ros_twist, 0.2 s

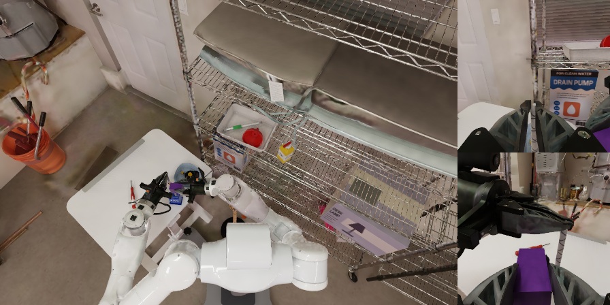R 343 294 176, 10 95 -29, 99 -11 -1, 31. L 391 340 202, 92 -32 -20, -34 -94 -4, 9. Camera -100 42 1297, 49 1 -87, 1 -100 -1

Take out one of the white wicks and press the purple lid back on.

right_twist: {linear: {x: 0.011, y: 0.047, z: -0.033}, angular: {x: 0.14, y: -0.04, z: 0.03}}
right_gripper: {position: 0.000}
left_twist: {linear: {x: 0.000, y: 0.000, z: 0.002}, angular: {x: 0.00, y: 0.00, z: 0.00}}
left_gripper: {position: 0.000}
